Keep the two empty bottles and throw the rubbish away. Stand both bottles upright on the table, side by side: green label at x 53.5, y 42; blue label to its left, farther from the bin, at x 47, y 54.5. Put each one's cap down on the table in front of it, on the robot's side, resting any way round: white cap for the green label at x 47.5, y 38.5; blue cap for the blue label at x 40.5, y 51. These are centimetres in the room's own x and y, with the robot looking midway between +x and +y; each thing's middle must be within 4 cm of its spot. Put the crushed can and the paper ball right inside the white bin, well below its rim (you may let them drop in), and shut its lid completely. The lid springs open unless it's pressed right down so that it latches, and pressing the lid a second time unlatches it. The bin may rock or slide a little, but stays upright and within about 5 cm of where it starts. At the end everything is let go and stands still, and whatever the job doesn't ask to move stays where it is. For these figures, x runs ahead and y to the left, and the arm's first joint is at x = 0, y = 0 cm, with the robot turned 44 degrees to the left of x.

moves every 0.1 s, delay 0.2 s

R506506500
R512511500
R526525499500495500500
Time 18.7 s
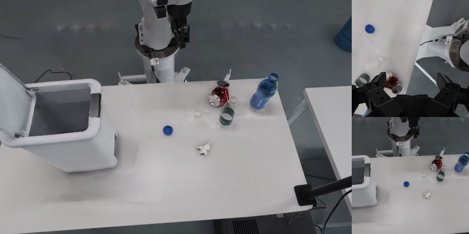C562 R505644402500600502468498595085e467561513

R539538500501490500500
R554554500502477500495
R563564501503466499495
R567570501503455499500
R568571501503449499500
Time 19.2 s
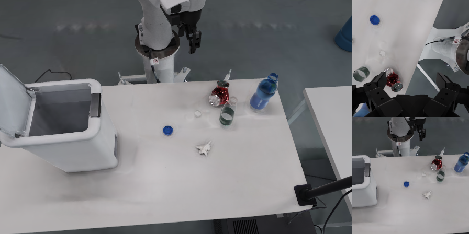C562 R515652401499600498455501589082e468558507

R567571500503448500500
R567570499503449500500
R566568499503459500500
R565566496503468501500
R559558495503481501500
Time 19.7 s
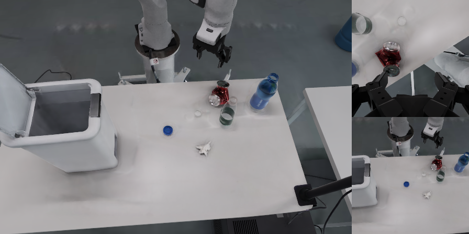C562 R539675401500600497411501546080e477553485

R552552494503490501500
R534536494502495501500
R519522494
R509510495
R504503497
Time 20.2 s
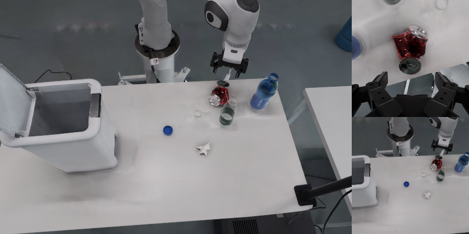C562 R557693401500600500403500525080e493554465

R502501498
R501502499
R500503500
R500503500
R499503500
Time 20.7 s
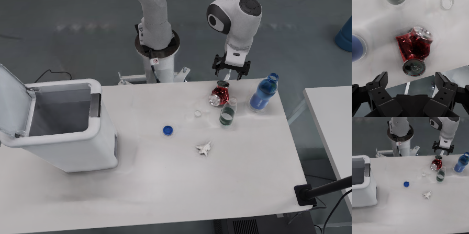C562 R559694400500600500403500525080e496555463

R499503500
R499502499
hold
hold
hold
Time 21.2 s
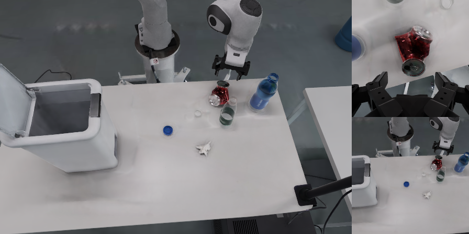C562 R558695401499600500403500525080e496555462

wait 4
R499509501
R498517502
R497533502
R496546503
R496547503
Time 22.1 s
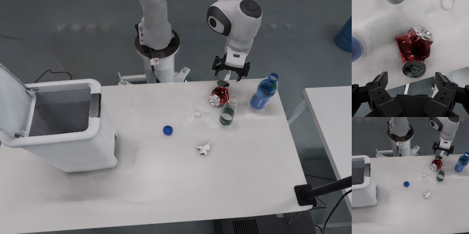C562 R559696400500600499403500525080e497556460

R496543503
R497530503
R499518501
R501507500
R502501498
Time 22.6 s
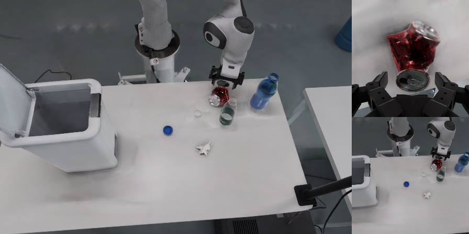C562 R558712401499600500403499524080e505561451

R502498498
R501498498
R500498499
hold
hold
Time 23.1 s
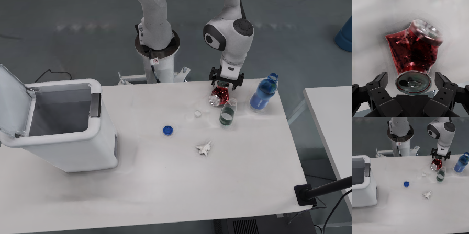C562 R558713401499600500403499524080e506562450

hold
R500499500500501500460
R499499500500500500460
R499499500500500500460
R499499500500500500460
R499499500500500500460
R499499500500500500460
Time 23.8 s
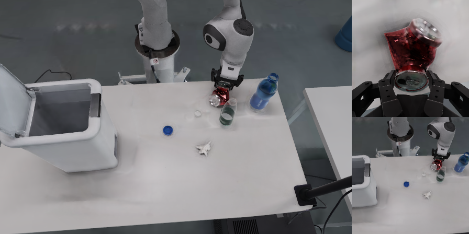C562 R558713401500600500403500525053e506562450

R499499500500500500460
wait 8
R500490501
R499481501
R494462501
R488445502
R473431502
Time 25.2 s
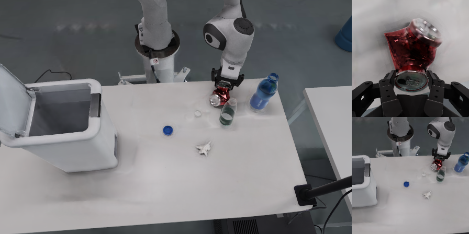C562 R558711400500600499403500525052e504561452

R460422503
R445423503
R437427503502500497490
R432433501502500497490
R432438500502500496490
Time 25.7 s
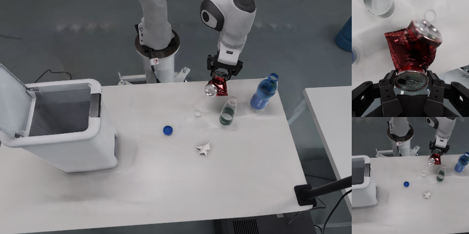C562 R547687397497600498403497525052e489554469

R433442497502499496490
R433445494502497497490
R433447490502490497490
R432448486501484499490
R433447480501477499490
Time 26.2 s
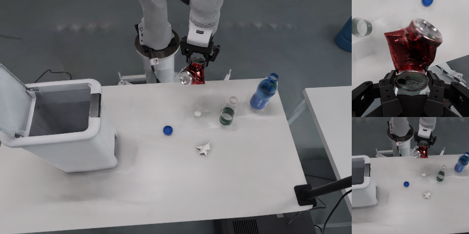C562 R521663393499600499403499525052e471553490

R434447476501473500490
R435447473501469500490
R435448471501466500490
R436449468501463500490
R436450466501460500490
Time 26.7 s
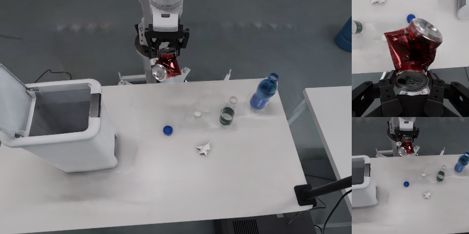C562 R494644385500600499400500496052e463556499

R437451463501459500490
R439453459502458501490
R441455454503458502490
R442457449503458503490
R443458444503459503490
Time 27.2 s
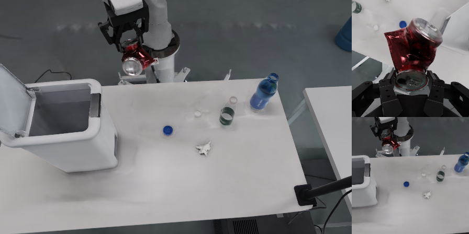C562 R467625374502600497414500449052e459557495

R442459442503460503490
R444461438503463503490
R447463435503465501490
R450469431503470501490
R450475427502473502490
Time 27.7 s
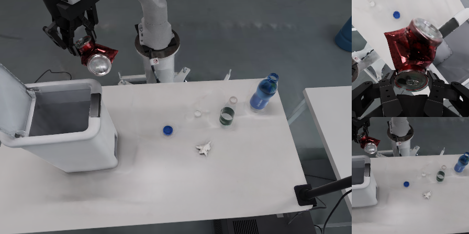C562 R441611359501600498448499415052e462555477

R458493429502480504490
R464512433503485505490
R476540445504490504490
R486557457503493502490
R498559471502495499490
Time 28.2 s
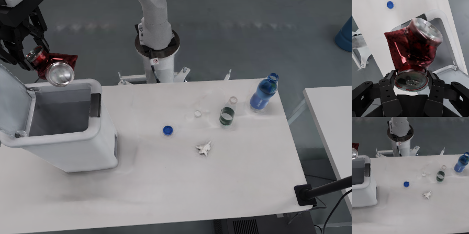C562 R421604339500600498470498405052e477559446

R505554479499495497490
R510535486498496495490e496501498
R511521490497496495490e495498503
R510509492496496495490
R509503494497497496490
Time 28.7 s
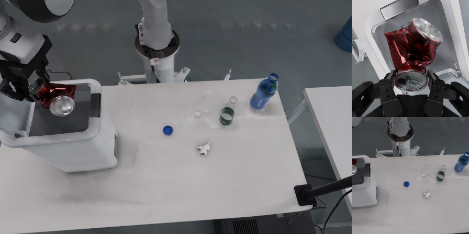C562 R417623332496600503472502404052e479566434

R510501496497497496520
R511502496498497496520
R510504496498497497520
R506504497498498498513
R503504498
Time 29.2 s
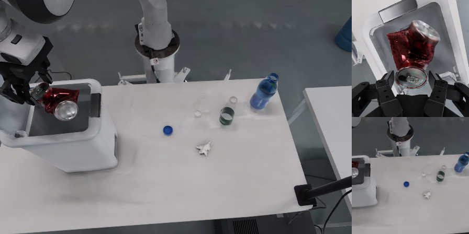C562 R418623331498600501473501404065e477565435

R501502499
hold
hold
R501499498
hold
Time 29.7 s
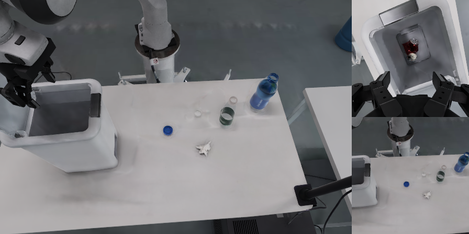C562 R419624331499600500475500403072e477565435

hold
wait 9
R506497499
R513493499
R531495499
R547498499
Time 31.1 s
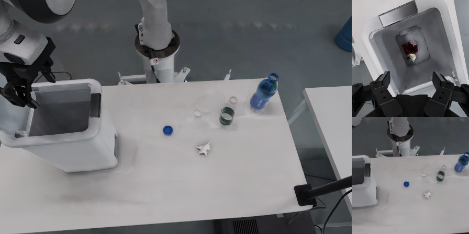C562 R420624330500600500475500403072e478564436

R567504501501500500500
R579511504
R584517507502499501500
R586521509501498502500
R584523510501497502506e502486530
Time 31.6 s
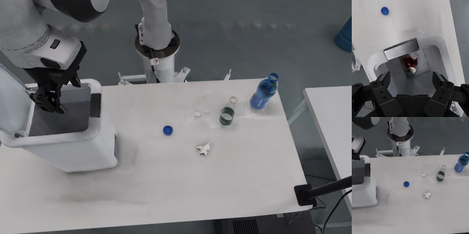C562 R440624327502600499477500403072e482562439

R582524510501497502506
R580525510501497502505
R578525509500497503500
R576527507500496504500
R576529506500496504500
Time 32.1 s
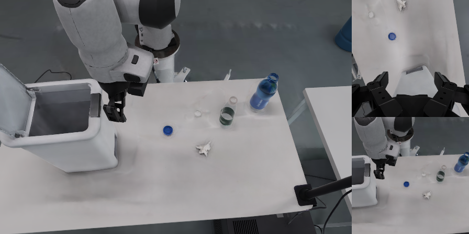C562 R475634327504600500481501402078e487560445

R574533506500496504500
R572537503499496505500
R569545501499497505500
R567552499500497505500
R561561497500497504500
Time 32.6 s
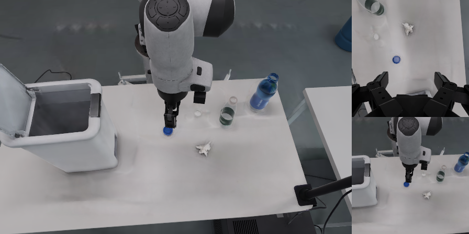C562 R506645328504600500488501401078e493561445

R557568496500498503500e527521475
R546577496e525523473
R536583497500500501500
R522586497
R512587497
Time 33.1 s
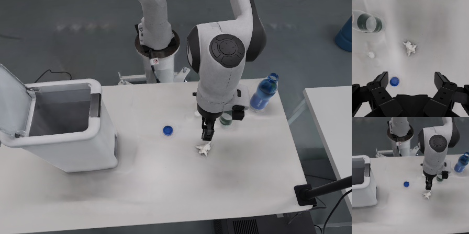C562 R529668328500600500493500400078e504567439

R506577498
R503567498
R503542498
R504521499
R505505499
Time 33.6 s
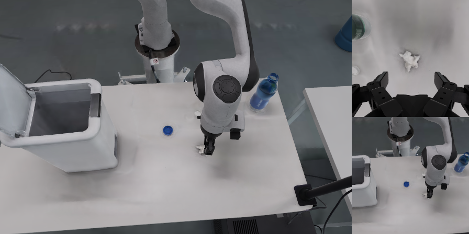C562 R533698328498600500492500400078e511577430

R506497498
R506496499
R506496499
R505497500
R503498500
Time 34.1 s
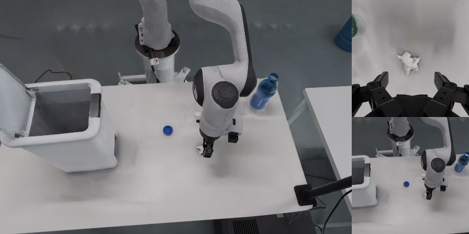C562 R533701328498600500492500400078e512579428

R502499501
hold
hold
hold
R500509501
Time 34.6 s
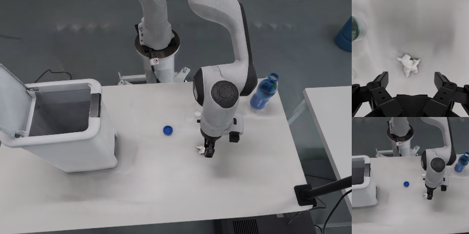C562 R534701327500600500492500400078e512579427

R500517501
R500532501
R499546500
R498549499
R497547499
R497535498
R499523496
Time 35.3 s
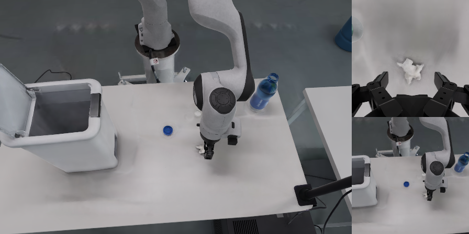C562 R534710329501600501492501400078e513582425

R500512495
R501507494
R501505494
R501505494
R500505494
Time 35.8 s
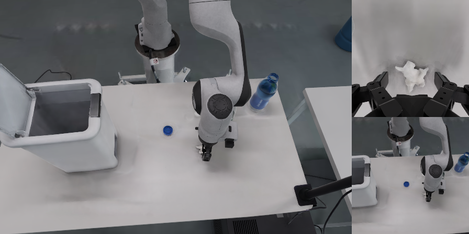C562 R534717329500600501492501400078e514586422

R500505495
R500505495
R500505496
R500504497500500500460
R500502499500500500460
R500500500500500500460
R500498500500500500460
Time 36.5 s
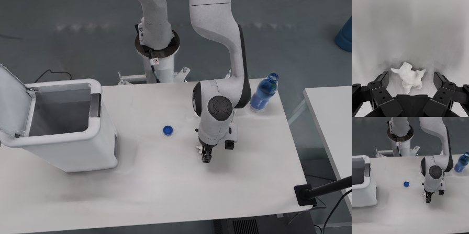C562 R534718328500600500492500400068e515587422

R500498501500500500460
R500498501500500500460
R500499502500500500460
R500499502500500500460
R500499502
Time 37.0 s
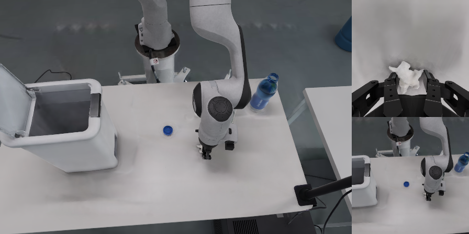C562 R534718327500600500492500400040e515587421

R500499502
R500499502
R500499502
R500499502
R500499502
R499499502
R499499502
R499499502
R499499502
R499499502
R499499501
R500499501
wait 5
R500491500
R500481500
R499460500
R498441501501501501490
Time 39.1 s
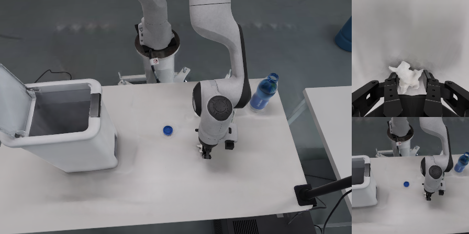C562 R534717328500600500492500400039e514586422

R493422503502508501490
R489409504502516502490
R481404504501525503490
R475405505501531504490
R465411505501537504490e471466531
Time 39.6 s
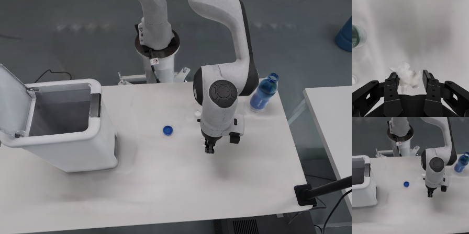C562 R535695326504600500483500401039e510577429

R457416505502541505490e470471527
R446423504502545505490
R436427502502547504490
R427434499502550504490
R421438497502551505490
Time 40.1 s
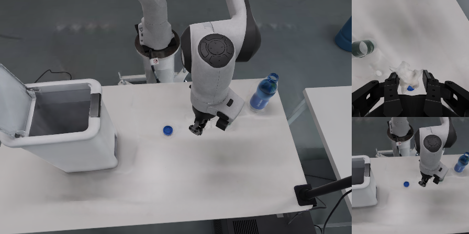C562 R523661328504600500439502421039e500565441

R416445497502552505490
R414449497502551506490
R411454497502550506490
R409457497502548506490
R407461497503545506490
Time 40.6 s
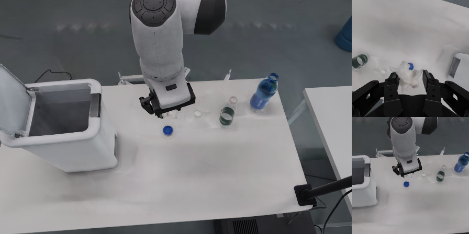C562 R496640328505600499404505472039e490559447

R406463498503542506490
R405466498503537506490
R406470496503533505490
R406476494503524505490
R408483491503517505490
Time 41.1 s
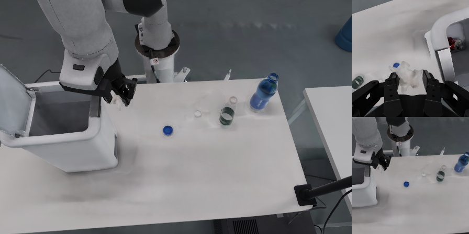C562 R462627329504600499403504524039e483559447

R419495489503510504490e490520460
R430505489503505504490e490521460
R452520489503502504490
R471531490503501503490
R487525490503501503490
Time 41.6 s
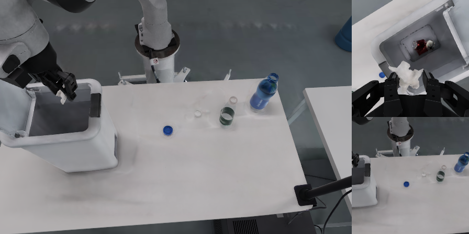C562 R431622329502600498409503540039e478562441

R495516490502501502490
R497507492
R496501494
R495499494500501501533
R495499495500501501533
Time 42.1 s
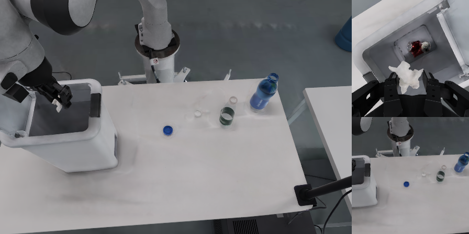C562 R427630328501600501409501540039e478564436

R495499495500501502533
R496499495500501502524
R497500495500501501512
R498501497
R499501498
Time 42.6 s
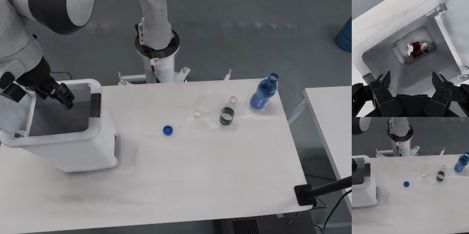C562 R426629327501600500409501541072e478564436

hold
hold
R501499502
R501499502
R501499502
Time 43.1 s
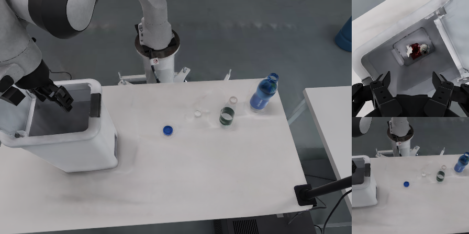C562 R426630326500600500409500541072e478565434

R502499502
R502499502
R502499502
R502499502
R502499502
R501499502
R501499501
R501499501
R501499501
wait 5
R500492501499502501488
R498483501498504502488
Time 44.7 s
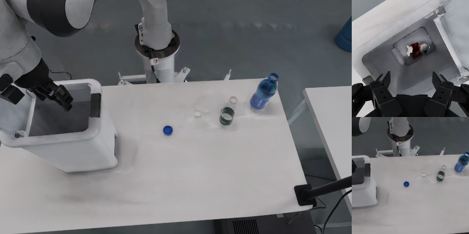C562 R426629326500600500409500542072e478565435

R496464500493512505490
R493446500488519508500
R487428500482532516500
R484416502477541522500
R478417502476547527500
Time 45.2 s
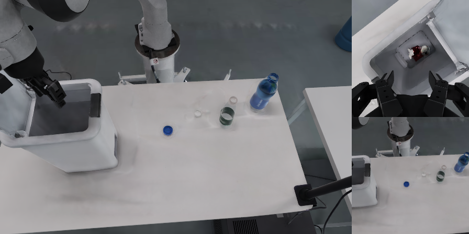C562 R425620325497600493416501554060e478563439

R474424501477549529500
R460441498481546529500
R446454492486543530500
R427470487492534528500
R413478483497528526500
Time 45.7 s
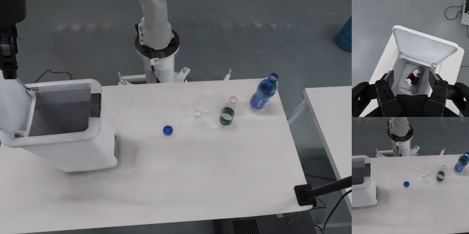C562 R416590326458589481462503593060e478557450

R408486481500518521500
R409492480501511516500e486539435
R428501480502505510500
R446506483502501507500
R473514485502499505500
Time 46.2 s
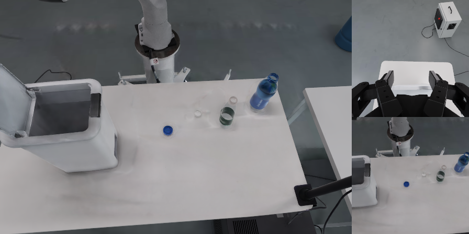C562 R388585324437577491491504600060e479564436

R494520487502497504500
R510521489502497503500
R517521493501497502500
R520520498501498503500
R521519502501498503500
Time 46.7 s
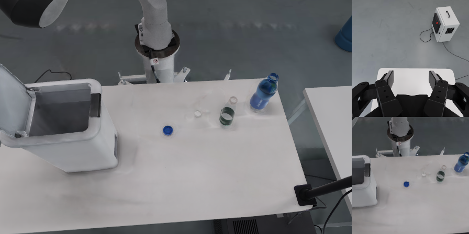C562 R380591321435576493492502600060e477569430

R522517506501499503500
R523517508501498503500
R524513509501498503500
R526511509501498503500
R533512510
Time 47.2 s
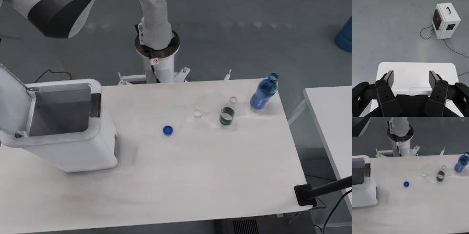C562 R389598320435576493492502600060e481566433

R538514510
R543518510502499496500
R546521511503499492500
R545524511503499487500
R544526511504500484500
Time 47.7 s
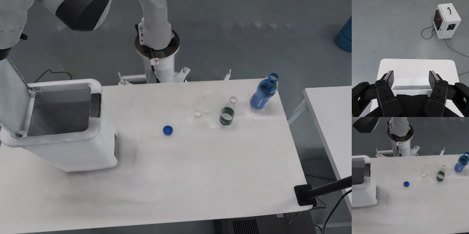C562 R400598322435576492491503600060e483563439

R545531511504500477500
R545534510504499473500e492498504
R545541509505498468500
R543546508505498464500
R537555507505498465500
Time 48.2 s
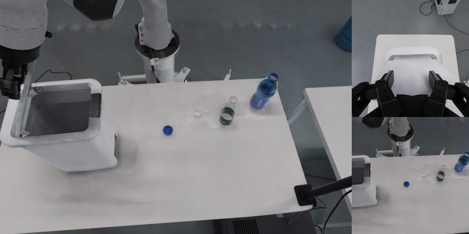C562 R417607325456590495493502600060e483561441

R531561506505498467500
R520563504504498477500
R512565502504498486500
R505556501503498494500
R499546499502498498500
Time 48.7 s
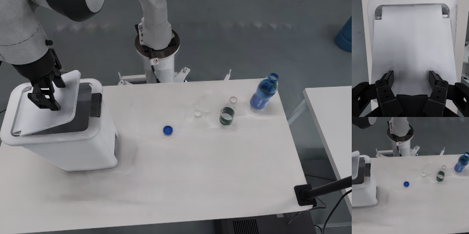C562 R430625328497600498493501600060e479562440

R496531499
R493520498
R493513498
R493513499
R493513499
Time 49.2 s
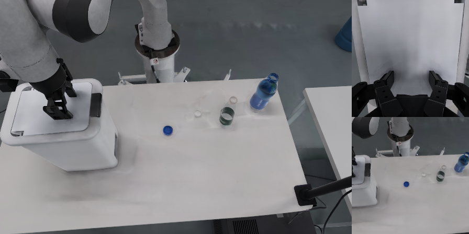C562 R432635328501600500493500600060e480563438

R493513499
R493512499
R493512499
R493512499
R493512499
